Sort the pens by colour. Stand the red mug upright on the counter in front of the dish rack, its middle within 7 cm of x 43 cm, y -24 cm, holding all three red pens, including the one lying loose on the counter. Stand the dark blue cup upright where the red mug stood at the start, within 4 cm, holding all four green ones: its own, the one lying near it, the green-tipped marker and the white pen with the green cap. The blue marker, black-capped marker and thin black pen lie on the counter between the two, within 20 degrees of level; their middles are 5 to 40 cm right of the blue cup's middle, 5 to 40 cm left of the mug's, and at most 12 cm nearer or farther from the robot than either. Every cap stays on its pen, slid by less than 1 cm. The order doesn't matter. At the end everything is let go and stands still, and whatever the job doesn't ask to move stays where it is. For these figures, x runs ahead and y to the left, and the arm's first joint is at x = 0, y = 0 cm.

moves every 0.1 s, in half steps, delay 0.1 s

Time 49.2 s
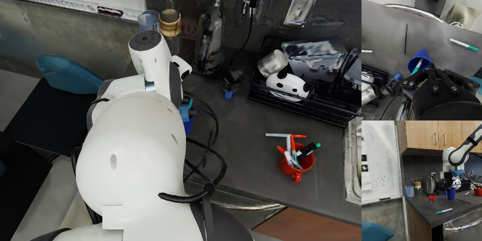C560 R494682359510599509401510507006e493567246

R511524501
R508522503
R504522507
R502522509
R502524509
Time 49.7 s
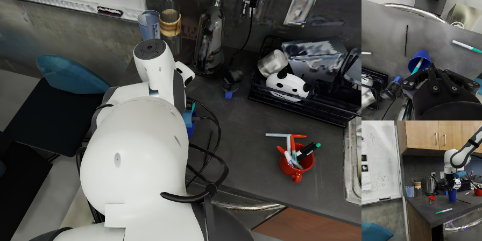C560 R495685358510599510401510507006e493567246

R502526511
R502520511
R504514513
R504510513
R505506512
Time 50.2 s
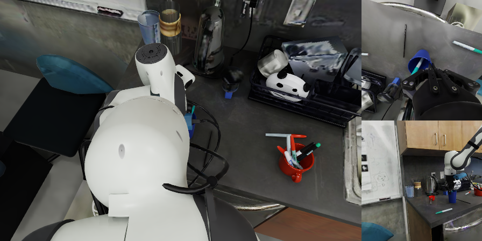C560 R495688358509599509401509507006e494567248

R505504512
R504504510
R504504510
R501504510
R501502510
R500498508
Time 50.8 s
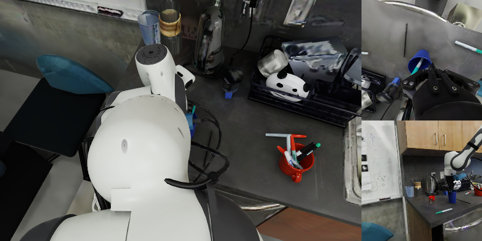C560 R495689358510599509401510505006e494567249

R497498505
R497498503
R496498498
R497498497
R499498496
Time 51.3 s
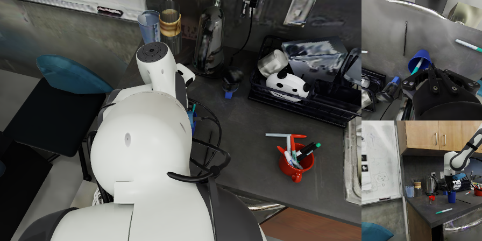C560 R495689360510599510401510505006e494567251

R499498496
R499498496
R499498496
R502498496
R502498496
R502498496
R502498496
R502498496
R500498497
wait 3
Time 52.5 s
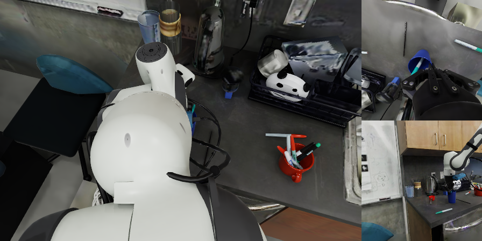C560 R495689359510599509401510506006e494567250

hold
hold
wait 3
R499502499501500499520
R499502499501500499520
R499502499500500500519
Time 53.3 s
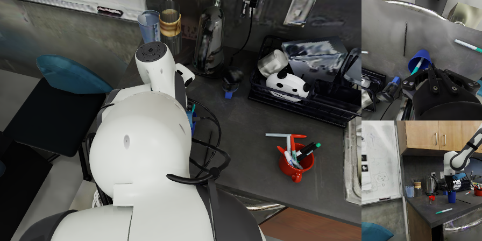C560 R495689360511599509401510505016e494567250

R499502499500500500510
hold
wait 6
R497466497
R495434494
R482416492499496499500
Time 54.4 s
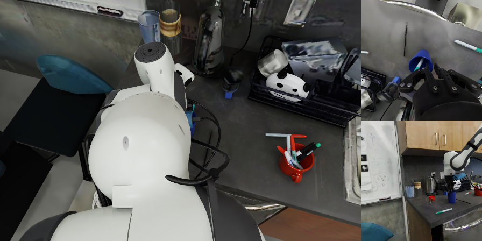C560 R495687359511599509401511505026e494567248

R469410493497494500500
R451440493489480497500
R438472494479468495500
R426502499472460493500
R422520505469456493500
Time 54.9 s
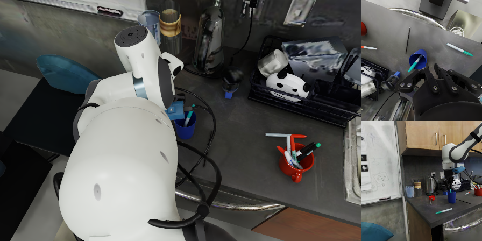C560 R489676356515599506401515497026e493567242

R421530514468454491500
R422536518467452490500
R421536520467452490500
R419536521465452488500
R419536521464452489500
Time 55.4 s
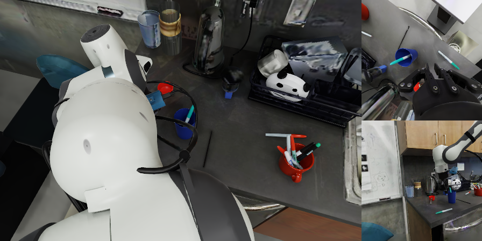C560 R473681354524597494409521465026e491567255

R419536521464452489500
R417536521465454491500
R417536521465454491500
R417536521464454489500
R417538521464454489500
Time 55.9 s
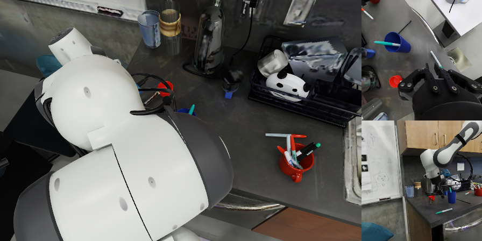C560 R459686354536592485424519437026e489571271

R414538521464454489505
R414540521464454489505
R437532519472468493500
R441532521473470494500
R448528520475472496500
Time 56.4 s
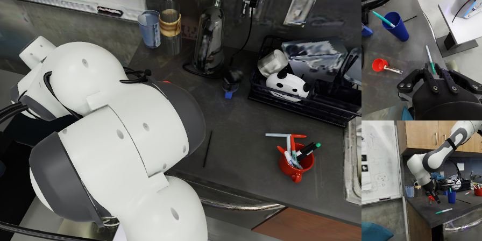C560 R447691354548586481443513419031e484578285

R449526518476472494500
R459522515480480496500
R464520514482482498500
R469518514482484498500
R472516514485484498500
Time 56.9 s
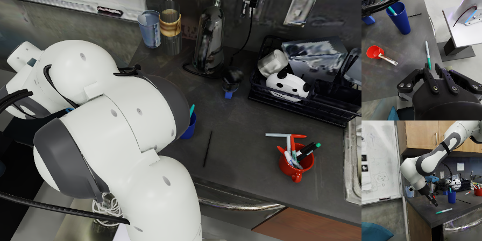C560 R440693354553582479454508411031e480583293

R471518512485486498500
R472518511485486498500
R472518511485486498500
R472518511486486499500
R478518511487488498500
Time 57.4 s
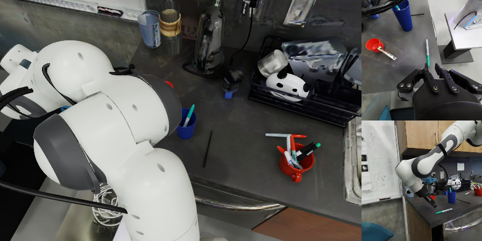C560 R437694355556580479460504408031e477586296

R484514509489492499500
R490512509492494500500
R492512509493496501500
R495510510493496501500
R495510510493498501500
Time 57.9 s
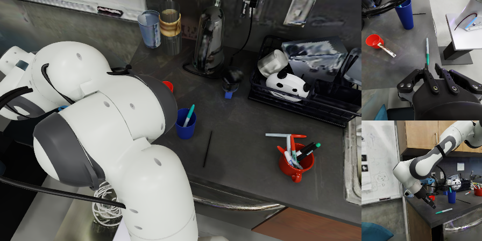C560 R435695355558579479463503407031e476588298

R494510508493498501500
R495508507
R497506503
hold
hold
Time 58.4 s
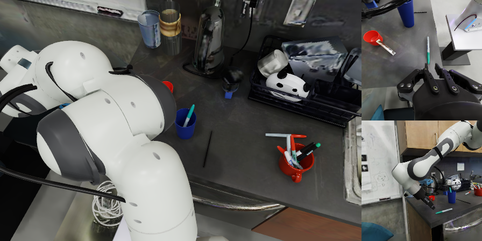C560 R434697356557579477464499407031e475590300

R501496499
R503496500
R503496500
R504496499
R504496499
R504498499
R504498499
R503496500
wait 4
R502502496
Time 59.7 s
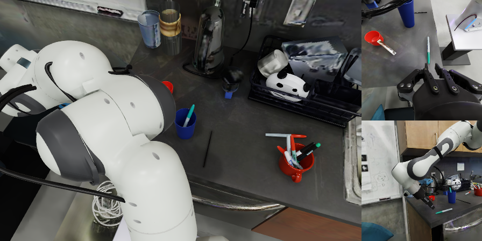C560 R434696356558579478464500407031e475590299

R502502496
R502502496
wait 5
R514520495
R525536489
R532546488
R530546489503502503500
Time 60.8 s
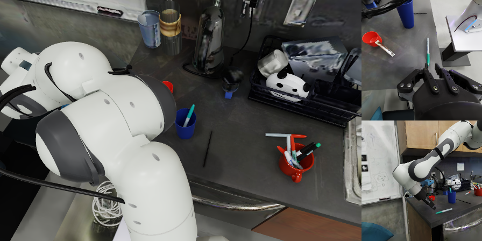C560 R437699354559578477464499407031e476590299

R526540493
R520532495
R514526498505502503500
R510522499505502503500
R508520500505502503500
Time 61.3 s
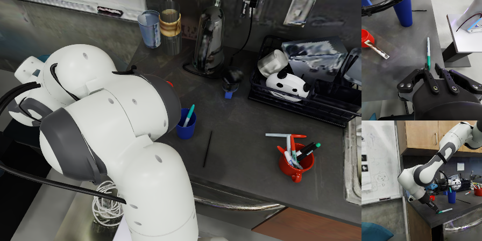C560 R441705352558578476464498407031e477589299

R508520500507502502500
R510522502507502502500
R507520502507502502500
R503516503505502503500
R500512506505502503500
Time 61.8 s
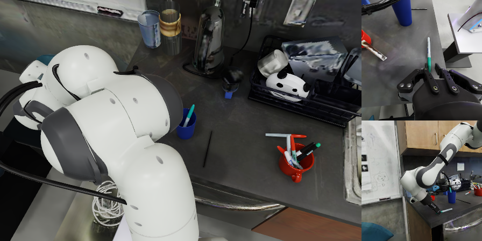C560 R444707351558578476464498407031e478589299

R498508507505502503500
R495506507507502502500
R495506507507502502500
R495506507507502502500
R496506504
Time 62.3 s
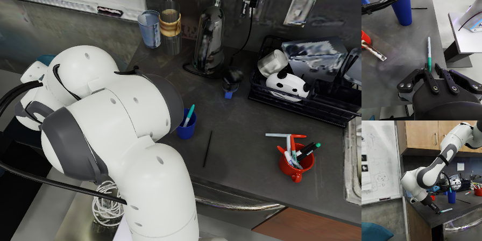C560 R444708352558578477464499407030e478588299

R497504503
hold
hold
hold
hold
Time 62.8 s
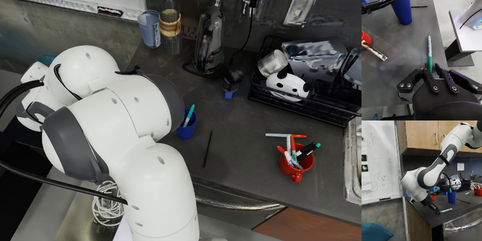C560 R443708352557579478463501407031e478588299

hold
hold
R500500500497500500470
R500500500497500500470
R500500500497500500472
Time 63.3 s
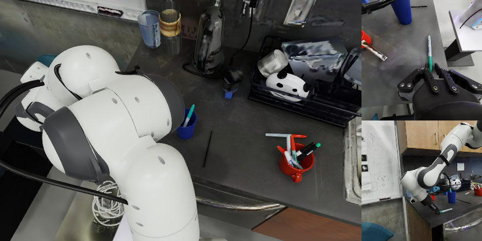C560 R443708352557579478463501407023e478588299

R500500500497500500482
R499500499497500500488
R499500499497500500489
R499500499497500500489
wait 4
R497466500
R497430500
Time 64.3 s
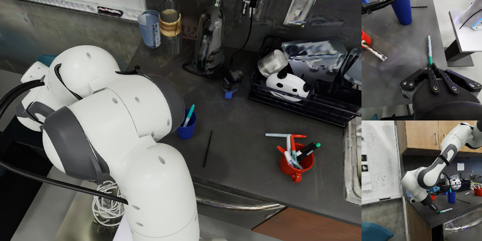C560 R444708352558579478464500407012e478588299

R496398501
R499376501
R500402500
R503438497
R504472496
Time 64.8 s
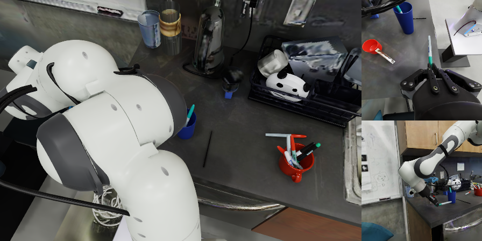C560 R443693353558578477464499407012e479584295

R506492495
R506498495
R503498495
R503498495
R504498496
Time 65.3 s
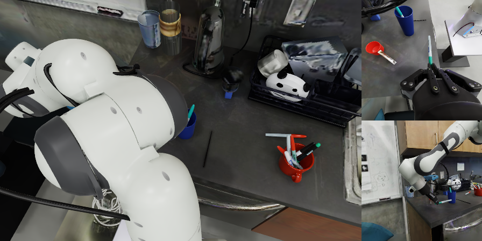C560 R443691353557578477463499407012e480583293

R503498497
R504496499
R503496500
hold
hold
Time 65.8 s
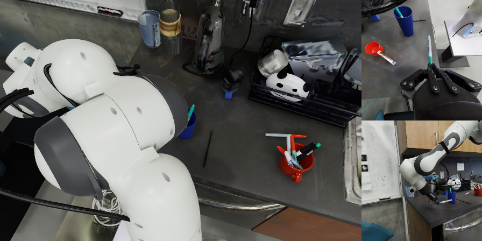C560 R443691352558578477463499407012e480583293

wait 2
R499504501
R499504501
R497504503
R496504501
R496502501
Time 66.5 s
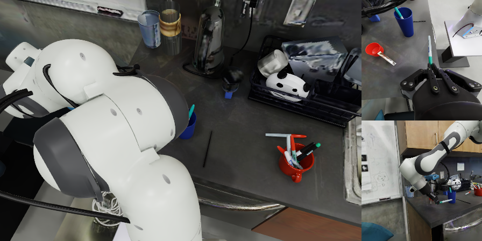C560 R444691352558578477463499407012e480583292

R496502501
hold
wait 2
R510472481506500516490
R521444460511500530490
R543426464515500543490
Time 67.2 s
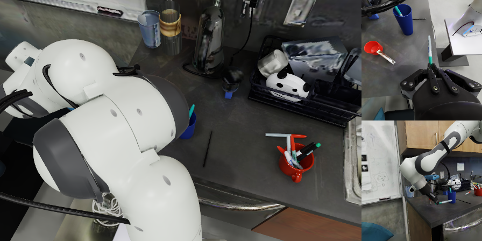C560 R442691351554581477463498407012e481581289

R567412473520500546490
R585414484521500548490
R591424491523500547490
R596430497520500546490
R596432500520498546490
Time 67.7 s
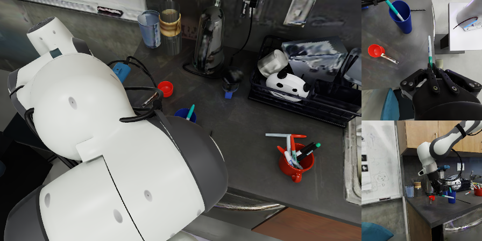C560 R453675350521597485463494407012e490569260

R595432504520498546490
R590430505520498549490
R586432506520498549490
R585432508519498548490
R582434510519498548490
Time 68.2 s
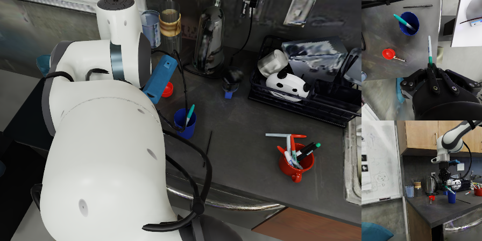C560 R470661353487599497465493407012e494567240

R579434513516498548490
R573438513514498549490
R570440513513498550490
R564446512511496549490
R563448516511496549490
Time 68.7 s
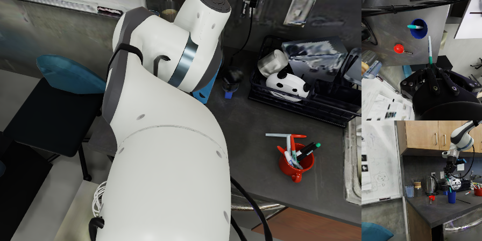C560 R484650356459591509465493406012e499568233

R548460524509496540490
R535474530504494531490
R522488534500494521490
R515498535498492515490
R512500532497492511490
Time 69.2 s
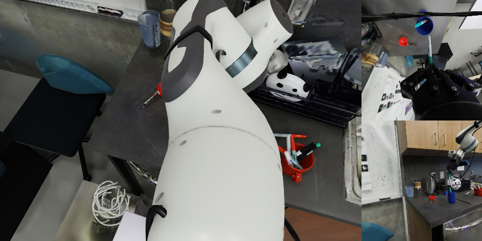C560 R493644360439578517466494406012e503568234

R511500528495492510490
R511498525495494510490
R510498523495494510490
R511498522497494508490
R507500517495494507490
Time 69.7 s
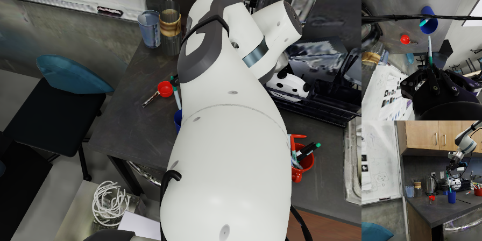C560 R495644363435574517467493406012e504567240

R504500513496494504490
R501500510494494502490
R498500507494494502490
R498500507494494502490
R498500504494494502490
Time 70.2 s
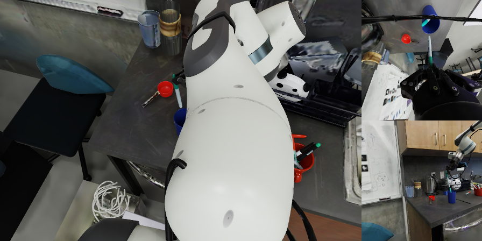C560 R496644365433572517467492406012e504567242

R501502507496494501490
R502502506
R501502504
hold
hold
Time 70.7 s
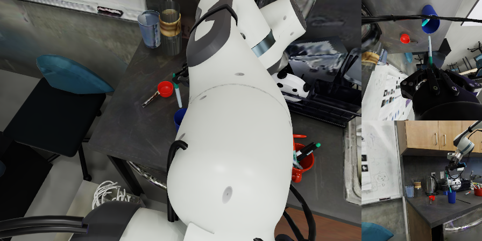C560 R497644366432572514470490405012e504567245

R497498497
R497498497
R499498496
R499498496
R499498496
R499498496
R499498496
R499498496
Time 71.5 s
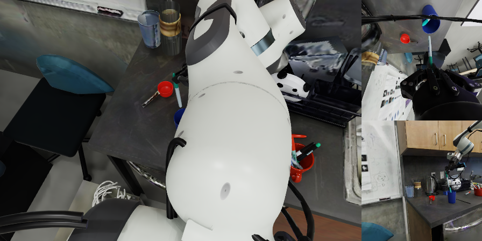C560 R496644366432572514470490405012e504567246

R499500496
R499502496
R499504496
R499504496
hold
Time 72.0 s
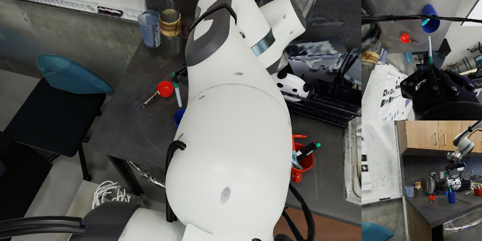C560 R496643365432572514470490405012e504567245

hold
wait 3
R507524505
R512548505
R514566506
R514578506
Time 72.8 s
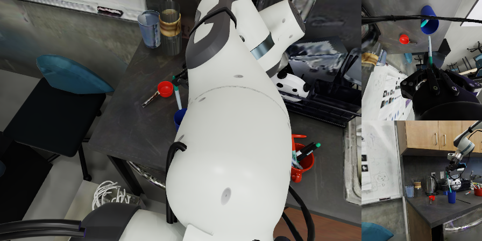C560 R497647364432572513470490405012e504567246

R512586508
R511592509
R509596510
R511600512
R511598512
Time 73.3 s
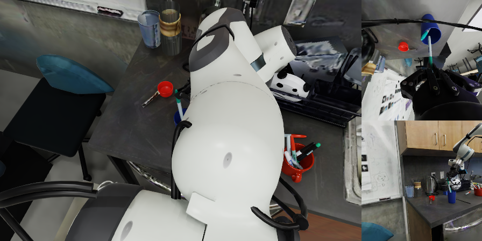C560 R498663363432572513470489405012e505567251

R509594510
R509582510
R511568509
R509546510
R508526512
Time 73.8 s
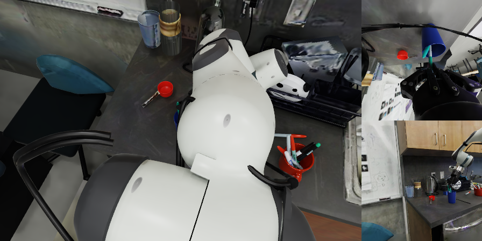C560 R498676363432572513470489405012e505567257

R508512512504500499521
R505506512504500499521
R506506510504500499521
R506506510504500499511
R505506509
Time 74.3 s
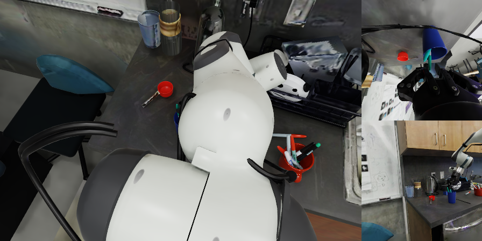C560 R499677363432572514470490405033e506568259

R501506507
R498506504
R497504503
hold
hold
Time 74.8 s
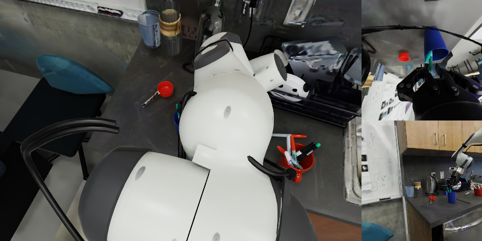C560 R499678364432572514470491405032e506568259

hold
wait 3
R516478499
R531456496
R539428492
R539406484
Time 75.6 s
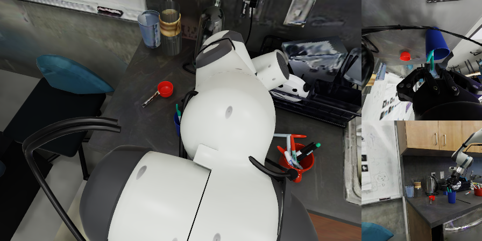C560 R502675366433572516469493405032e506568258

R530384479
R520370477494500500500
R508402476494500500500
R504438478492500500500
R501474477492498500500
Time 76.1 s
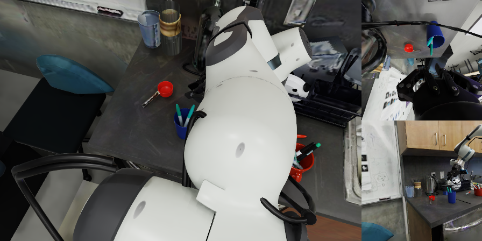C560 R506657366432571518469494405032e506567251

R501496477490498498500
R504502480490498498500
R502500482492500500500
R504498486493500501500
R502496490
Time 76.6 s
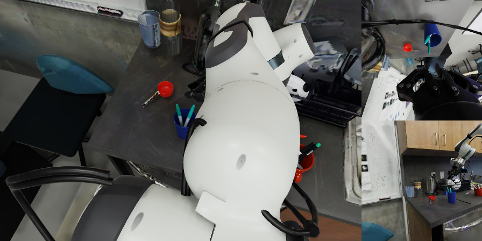C560 R506656363432572515470491405032e506567250

R502496496
hold
hold
hold
hold
